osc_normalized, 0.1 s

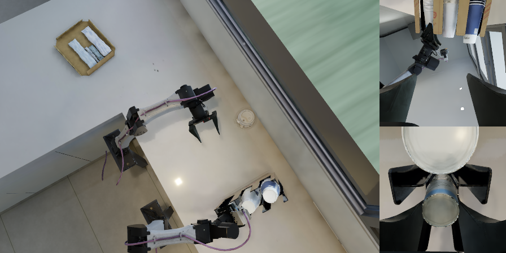R 340 -338 188, 78 -2 -63, -3 -100 0, 52. L 411 10 301, 2 -88 -48, 94 -14 30, 86. Camera 220 -142 1438, 12 20 -97, 86 -50 0

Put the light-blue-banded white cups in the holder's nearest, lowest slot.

[0.000, -0.002, 0.000, 0.000, 0.000, 0.000, 0.74, 0.000, 0.000, 0.000, 0.000, 0.000, 0.000, -1.00]
